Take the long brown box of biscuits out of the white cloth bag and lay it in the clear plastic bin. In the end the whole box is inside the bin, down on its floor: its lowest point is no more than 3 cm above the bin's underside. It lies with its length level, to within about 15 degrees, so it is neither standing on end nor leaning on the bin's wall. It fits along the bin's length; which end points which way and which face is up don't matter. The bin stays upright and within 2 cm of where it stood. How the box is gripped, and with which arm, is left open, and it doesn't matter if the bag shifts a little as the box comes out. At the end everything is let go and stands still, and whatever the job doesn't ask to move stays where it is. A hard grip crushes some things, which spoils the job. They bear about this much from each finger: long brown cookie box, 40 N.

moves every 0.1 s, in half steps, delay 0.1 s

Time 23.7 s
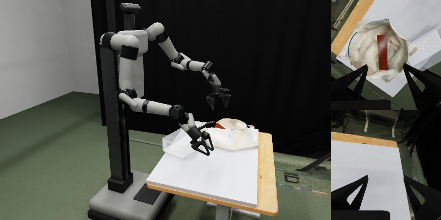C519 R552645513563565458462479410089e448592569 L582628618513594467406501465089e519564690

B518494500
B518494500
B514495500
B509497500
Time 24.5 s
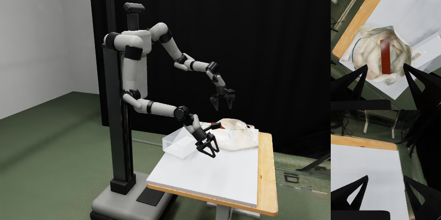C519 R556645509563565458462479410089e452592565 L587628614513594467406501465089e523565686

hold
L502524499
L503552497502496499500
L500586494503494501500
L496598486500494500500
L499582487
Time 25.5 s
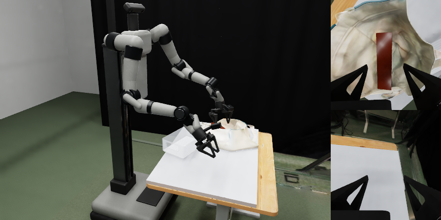C519 R556645509563565458462479410089e453592565 L586652614512594469408499461089e520572678

L509492496
L509492496
L509492496
L506494498
L504494498
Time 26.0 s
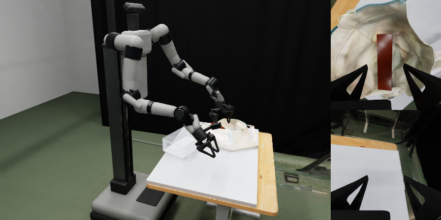C519 R556645509563565458462479410089e453592565 L586652613513594469408499461089e520572677

L504496500
L503498501
L502496499
hold
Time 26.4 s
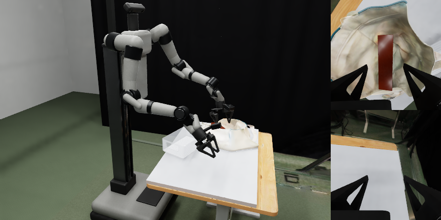C519 R556645509563565458462479410089e453592565 L587651613513594469408500461089e520573677

hold
L498528501502500499495
L498558501502500499495
L494570500500500500492
L488566498499500503495
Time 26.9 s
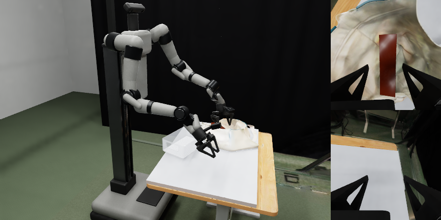C519 R556645509563565458462479410089e453592565 L588659613515594469408502461082e520574674

L492546497
L493530494
L496512495498500501495
L497504497500500500495
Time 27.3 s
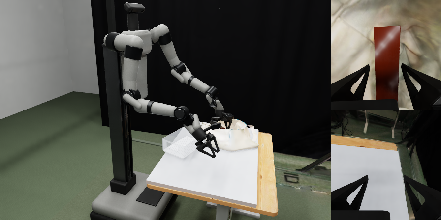C519 R556645509563565458462479410089e453592565 L587666613514594469408501461077e519575670

L498500501500500500490
L496502502501500502490
L496502502501500502490
L496500500501500502490
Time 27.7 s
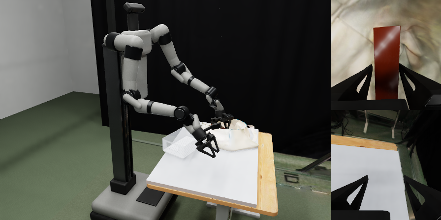C519 R556645509563565458462479410089e453592565 L587666613515594469408501461062e519576669

L497500499500500500490
L497500499498502501490
L498500501500500500490
L498498501500500500490
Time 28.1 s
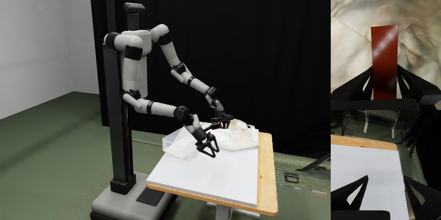C519 R556645509563565458462479410089e453592565 L587666613515594469408501461047e519576669

L498498501501500502490
L497500503501500502490
L498498501500500500495
L498498501500500500495
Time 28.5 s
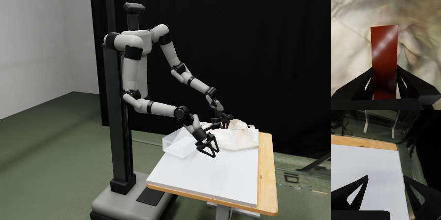C519 R556645509563565458462479410089e453592565 L587666613515594469408501461045e519576669

L498500501501500502495
L498500501501500502505
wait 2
L500482500
L500466500
L502434499
